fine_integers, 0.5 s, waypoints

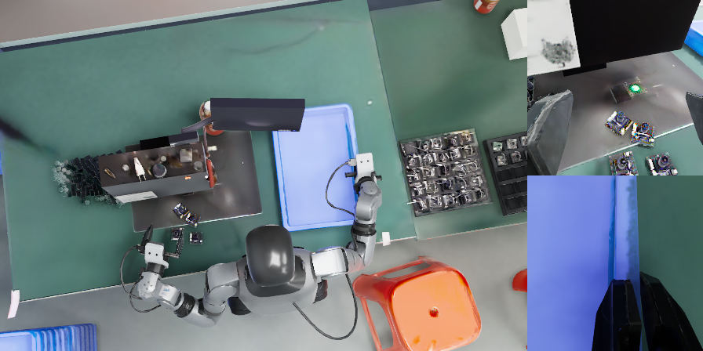R 297 -304 51, 72 -2 -69, -1 -100 2, 7. L 160 286 167, 91 -34 -25, -34 -94 4, 80. Camera -73 42 2013, 19 -3 -98, -14 -99 0
29733,-30382,5142,28729,44,12214,685,15992,28605,16683,22837,-3592,17487,7977

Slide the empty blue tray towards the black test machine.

28871,-27857,5062,28998,143,12179,3614,15992,28599,16688,22835,-3597,17488,7978
